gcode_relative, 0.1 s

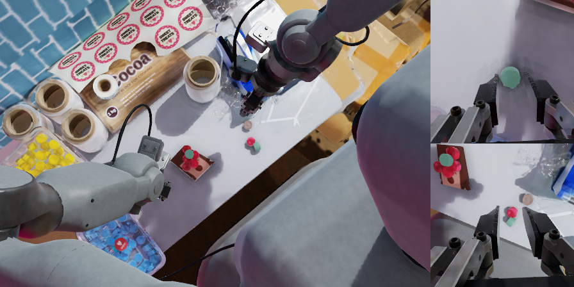R 268 -76 133, 0 31 -95, 30 -91 -30, 26. L 272 188 15, 0 1 -100, -85 -53 0, 25. Camera 101 143 1280, 13 -10 -99, -62 -78 0

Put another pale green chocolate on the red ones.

T1 G91 G1 X0.0 Y0.0 Z0.0 A0.0 B0.0 C0.0 S26.9
T2 G91 G1 X0.0 Y0.0 Z0.0 A0.0 B0.1 C0.0 S19.2
